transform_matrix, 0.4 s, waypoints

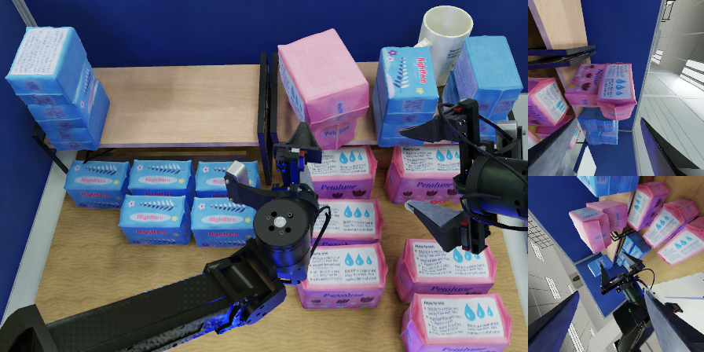R 338 -132 367, 53 66 -53, -58 -18 -80, 88. L 427 -6 281, 99 -11 -4, 4 1 100, 88. Camera 5 -5 859, 54 8 -83, 5 -100 -6
right matrix: 0.618 -0.576 0.534 0.338 -0.733 -0.178 0.656 -0.132 -0.283 -0.798 -0.533 0.367; gripper: 0.088
left matrix: 0.106 0.045 0.993 0.427 0.994 0.011 -0.106 -0.006 -0.016 0.999 -0.044 0.281; gripper: 0.088

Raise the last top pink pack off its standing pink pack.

right matrix: 0.618 -0.577 0.534 0.338 -0.733 -0.178 0.657 -0.132 -0.284 -0.797 -0.533 0.367; gripper: 0.089
left matrix: 0.067 -0.001 0.998 0.430 0.998 0.011 -0.067 0.001 -0.011 1.000 0.002 0.290; gripper: 0.089
